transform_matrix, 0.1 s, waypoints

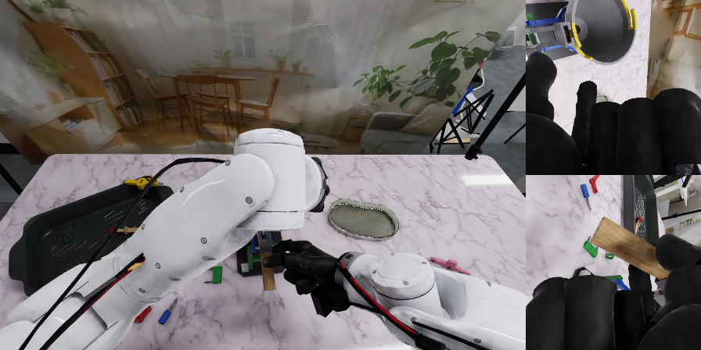R 344 -22 202, 13 98 13, -46 -6 89, 19, tips -14 -133 185, 0 -163 192, -24 -135 99, -2 -129 88, 10 -129 84. L 412 -47 275, 5 41 -91, 75 -62 -23, 31, tips -17 135 199, -4 170 190, -23 135 90, -9 132 79, 7 126 76. Camera 96 -11 705, 68 0 -73, 0 -100 1
right matrix: -0.881 -0.456 0.125 0.344 0.169 -0.055 0.984 -0.022 -0.441 0.888 0.125 0.202; gripper: 0.019; thumb: -0.014 -0.133 0.185; index: 0.000 -0.163 0.192; middle: -0.024 -0.135 0.099; ring: -0.002 -0.129 0.088; little: 0.010 -0.129 0.084
left matrix: 0.658 0.751 0.053 0.412 0.672 -0.618 0.408 -0.047 0.339 -0.233 -0.911 0.275; gripper: 0.031; thumb: -0.017 0.135 0.199; index: -0.004 0.170 0.190; middle: -0.023 0.135 0.090; ring: -0.009 0.132 0.079; little: 0.007 0.126 0.076

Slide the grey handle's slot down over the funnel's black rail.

right matrix: -0.886 -0.445 0.130 0.344 0.170 -0.051 0.984 -0.022 -0.431 0.894 0.120 0.194; gripper: 0.000
left matrix: 0.660 0.750 0.054 0.412 0.669 -0.618 0.414 -0.047 0.343 -0.237 -0.909 0.274; gripper: 0.034; thumb: -0.016 0.137 0.198; index: -0.003 0.169 0.189
